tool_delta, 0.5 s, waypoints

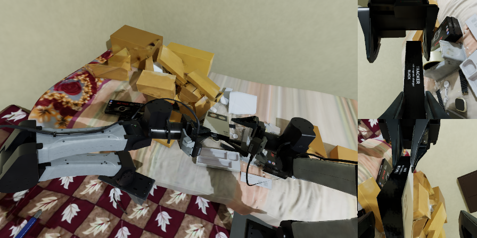R 186 462 330, -93 4 36, 12 -90 41, 80. L 96 465 326, 96 26 12, -19 88 -43, 19. Camera 755, 1 77 64, 100 -1 0

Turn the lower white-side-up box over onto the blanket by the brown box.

R492504518498496501501 L517483500504505502481
